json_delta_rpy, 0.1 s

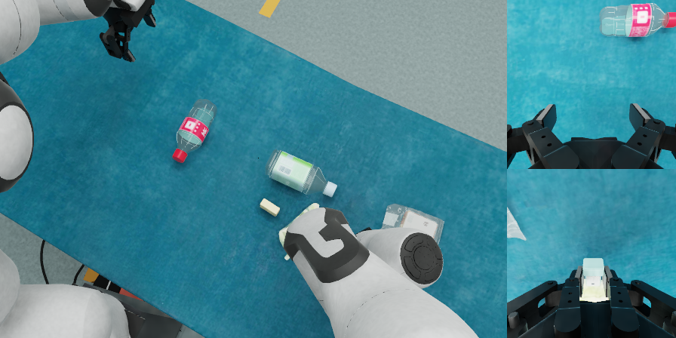R 336 -139 66, 7 23 -97, -95 31 0, 22. L 557 416 172, 4 -16 -99, -100 -1 -4, 85. Camera 127 -49 1023, 30 14 -94, 43 -91 0

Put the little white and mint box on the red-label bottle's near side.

{"right": {"position": {"x": 0.4, "y": 0.1, "z": -0.1}, "grip": 0.07}, "left": {"position": {"x": 0.4, "y": 2.5, "z": 0.3}, "rotation": {"roll": 0.0, "pitch": 0.0, "yaw": -0.2}}}
